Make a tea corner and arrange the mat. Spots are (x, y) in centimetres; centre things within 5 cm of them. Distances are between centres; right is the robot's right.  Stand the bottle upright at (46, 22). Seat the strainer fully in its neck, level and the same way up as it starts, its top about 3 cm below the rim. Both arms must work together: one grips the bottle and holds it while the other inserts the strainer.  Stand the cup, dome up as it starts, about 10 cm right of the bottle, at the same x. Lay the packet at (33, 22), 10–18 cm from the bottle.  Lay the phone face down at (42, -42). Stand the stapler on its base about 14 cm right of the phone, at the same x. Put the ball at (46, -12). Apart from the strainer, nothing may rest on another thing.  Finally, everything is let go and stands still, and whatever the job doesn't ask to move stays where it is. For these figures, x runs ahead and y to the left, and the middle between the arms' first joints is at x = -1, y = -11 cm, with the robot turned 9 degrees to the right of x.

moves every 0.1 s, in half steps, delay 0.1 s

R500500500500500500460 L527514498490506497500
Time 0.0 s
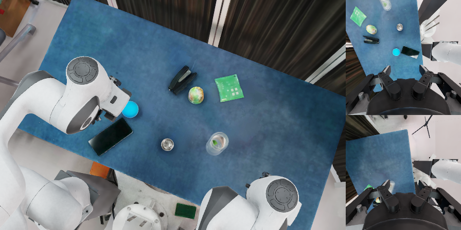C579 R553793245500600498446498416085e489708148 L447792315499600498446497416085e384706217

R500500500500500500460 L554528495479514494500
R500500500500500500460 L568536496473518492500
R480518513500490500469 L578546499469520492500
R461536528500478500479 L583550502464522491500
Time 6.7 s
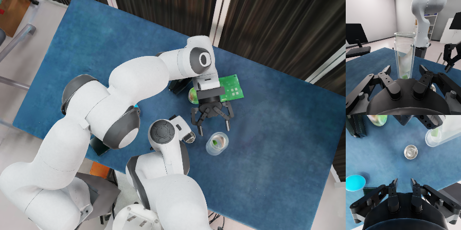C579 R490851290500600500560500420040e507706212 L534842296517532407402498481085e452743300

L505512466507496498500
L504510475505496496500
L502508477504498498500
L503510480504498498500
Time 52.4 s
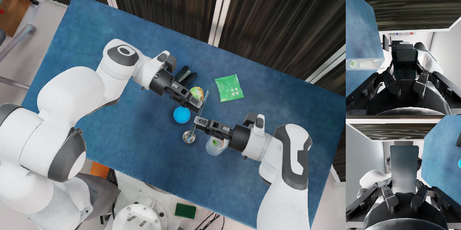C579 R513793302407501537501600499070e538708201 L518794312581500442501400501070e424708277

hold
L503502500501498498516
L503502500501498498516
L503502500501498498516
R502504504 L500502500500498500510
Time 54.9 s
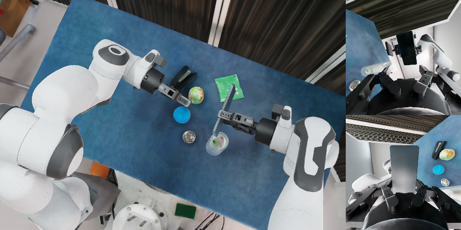C579 R536794307411528537527596493070e539708200 L512800315584505446490403476085e423708278

R588510526479500472490 L501542486530506490500
R577512518481500478490 L501538488525506494500
R582512501482502477490 L501538488526506492500
R587514488481502476490 L503540490526506492500
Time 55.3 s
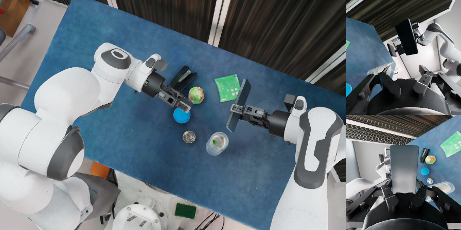C579 R547794309417544534542590486070e539708201 L512803313584509446486408463085e423708277

R579516482482502477490 L503536490523506492500
R577526470479502472490 L504540488527506490500
R573536462478502466490 L506544489531506488500
R553530470482502474490 L506538492524504491500
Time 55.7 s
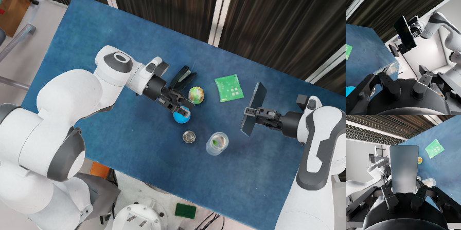C579 R558797305425559530555581480070e539708200 L513807311584512446481415451085e424708277

R535544466482504471490 L506538492524504491500
R526562462481504468490 L508538493527504490500
R516564462482504471490 L508534496523502492500
R506576455480504470490 L509534494523502492500
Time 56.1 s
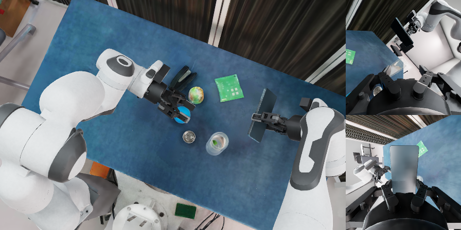C579 R564804302435572526567570475070e537707200 L513812310583516447477423440085e425708277

R503582450481506468490 L509536494524504491500
R503580450481506468490 L508534493523504490500
R501584446481506468490 L508536493526504489500
R502588444481506466490 L510538493526504489500
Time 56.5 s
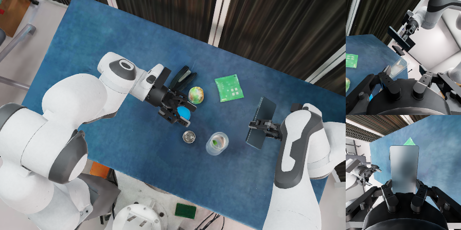C579 R565815297447582522577557471070e534706200 L514815308583519448473433431085e425708277

R502582447481506468490 L509536494524504491500
R504584445480506467490 L510536493524504491500
R505586444481506466490 L510538493526506489500
R507580448482506467490 L509536494524504491500
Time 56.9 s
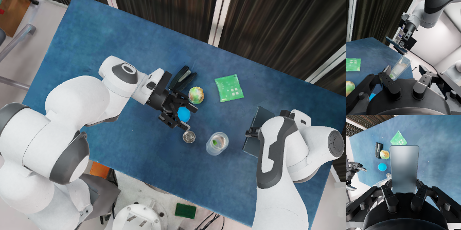C579 R565828292462591515585541467070e531705201 L515819306584522450469444424085e426708277

R504584445482508467490 L510538493524506491500
R505586444482508467490 L510538493527506490500
R504580448484508468490 L510536493524506491500
R504586451484506468490 L510536493524506491500
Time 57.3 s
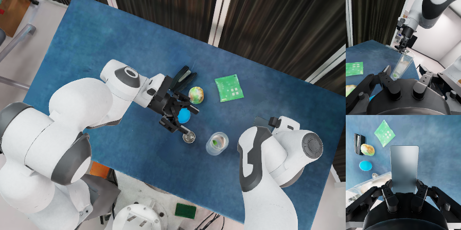C579 R566839285479597509591523464070e530705202 L515823305583525451464456418085e428709277

R505592454486506469490 L510538493527506490500
R504590458488506473490 L509536494524506491500
R501594466490506480490 L510538493524506491500
R501592476492508487490 L510536493524506491500
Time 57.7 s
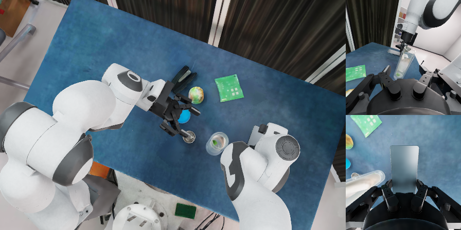C579 R567850280495600503593505463070e532707205 L516827303583528452461468414085e429709277

R502584481494508491490 L511536496524506491500
R501564488495506496490 L510528497518504493500
R500556493497506498490 L510528497518504493500
R502550497498506499490 L510528497518506493500
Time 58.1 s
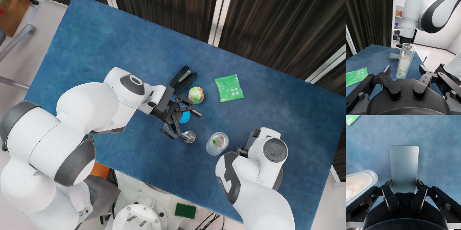C579 R567859277499600501593501463070e535709209 L517830302583530453458479412085e430710277

R504546498498506499490 L510530497518506493500
R504546498497506500490 L510528497516506495500
R504538498499506502490 L508524499511504496500
R504534501 L508524499512504497500
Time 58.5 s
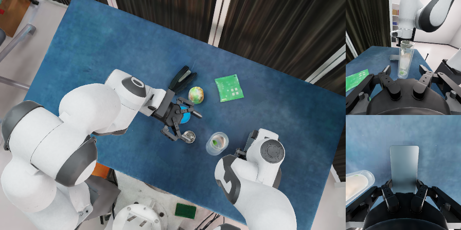C579 R567862277500600500593500462070e537711211 L517832301583532454456488411085e431710277

R504532501 L508526499514504495500
R504532501 L510528497516504495500
R504532501 L511530496518506493500
R503530500 L510526497514504495500
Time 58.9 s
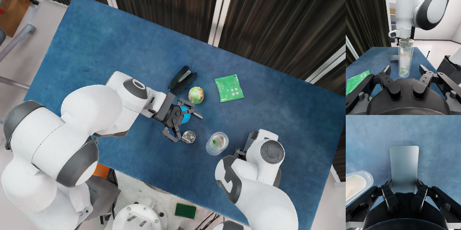C579 R567864277500600501593500462070e539712212 L517834300583534455454496411085e432710277

R503526500 L508520499508504496500
R503522500 L509516502
R504520501 L508512503
R504520501 L506512505
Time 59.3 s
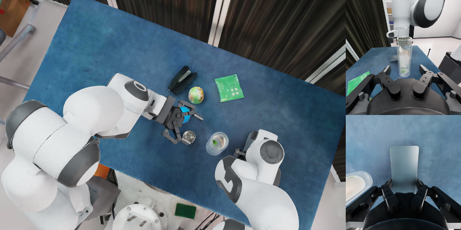C579 R567865277500600501592500462070e540713213 L518835299583534455453499412085e432711277

R503518500 L508512506
R503514500 L508512506
R500508500 L508508506
L508504506
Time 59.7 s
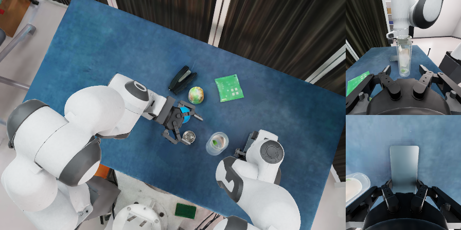C579 R567868277499600500592501460070e541714214 L518837299583534455453499412085e433711278

L506500505
L503498502
L502496501
L498494499
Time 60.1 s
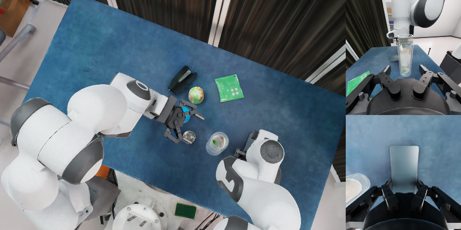C579 R567868277500600500592501460070e541714214 L519837300582535455452500412085e434712278

L498494499
L498494499
L498496499
L498496499
L498496499
L497498500
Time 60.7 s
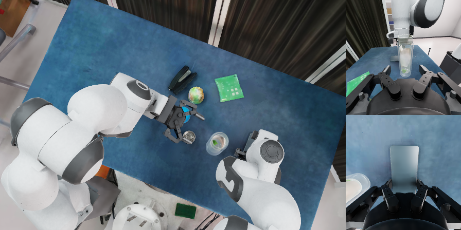C579 R567868277500600500592501460070e541714214 L519837300583534455452500412085e434712278

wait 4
L498498496
L498498496
hold
R500500500500500500515 L516506485
R500500500500500500515 L535514474
R500472500500500500515 L550522467
R501444498500502500509 L556530465
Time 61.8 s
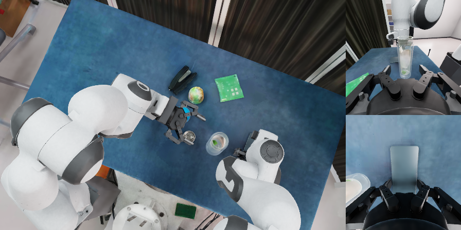C579 R567867277500600500592501460085e540714214 L522836298583532455452499412085e435712278

R501414498500512500500 L556538472
R499390494497524500500 L556540479505500504500
R498404486497520500500 L542536491506498505500
R494408481497530500500 L539534494506498505500
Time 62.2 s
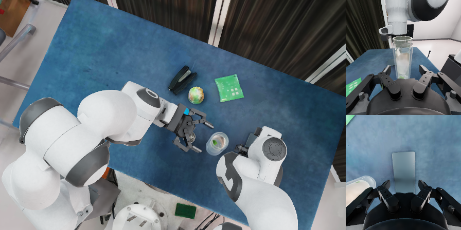C579 R568857280500600502589500454085e536710210 L528839292583531454452498412085e438714278

R491416476496540502500 L539534494506498505500
R489420474495548504500 L539532494506500505500
R488422476495548504500 L538532493506500505500
R487434478496540502500 L532528497505500504500
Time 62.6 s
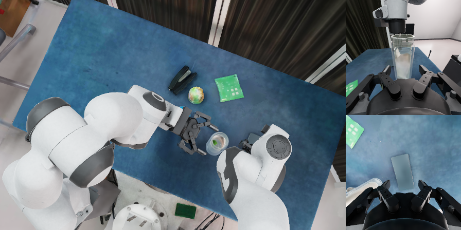C579 R569847280501600501578500437085e529706204 L532841290583532454452498412085e441715278

R486456479498544503500 L528528499506500502500
R484476481498548503500 L526528499506498502500
R483498480496544505500 L523526500508498503500
R483510482496534505500 L519524502506500505500
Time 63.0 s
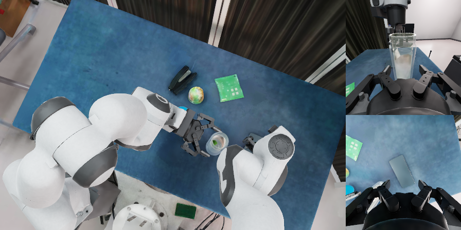C579 R569843279502600502563500422085e525704202 L535842289583531454452498412085e442716278

R485514484496526505500 L518522503506500505500
R488518489498522503500 L516520505505500504500
R490520493498520503500 L514520505505500504500
R492524497499518502500 L515520504505498504500
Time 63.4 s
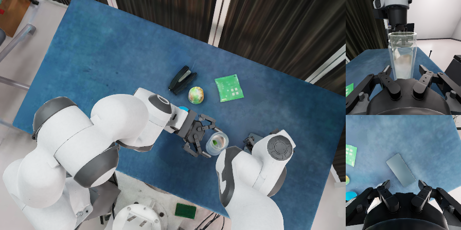C579 R568844278501600500553500415085e526704202 L535842288583531454452498412085e443717278

R494524498499516502500 L515520504505498504500
R495518496499510502500 L513520502505500504500
R498512496499506502500 L512520504506500505500
R500506497 L511518506506500505500
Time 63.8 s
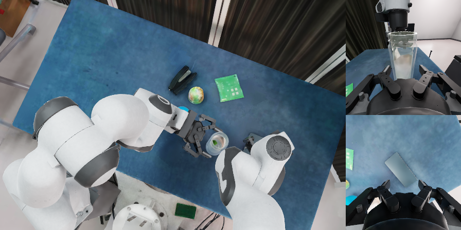C579 R567847277500600500548500412085e527705203 L536842288583531454452498412085e443717278

R500504497 L511518506506500505500
L510516503
L509512502
L504508501
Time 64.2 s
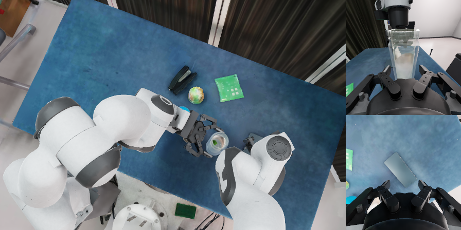C579 R567847277500600500547500412085e527705203 L537844289583534455452499412085e444718278

L500504503
hold
L498498503
L498496503
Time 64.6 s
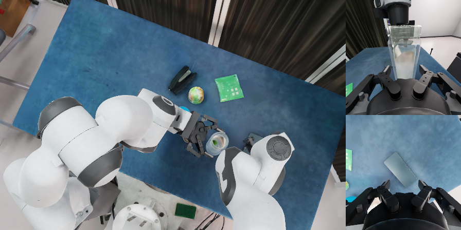C579 R567848277500600500547500412085e527705203 L537845289583535455452500412085e445718278

L498496503
L498496503
L498496503
L499496502
L499496502
L497496500
L498496499
L498496499
L498496499
L498496499
L498496499
L498496499
L498496499
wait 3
L497500498
L497500498
R500498500500500500460 L497500498498500499460
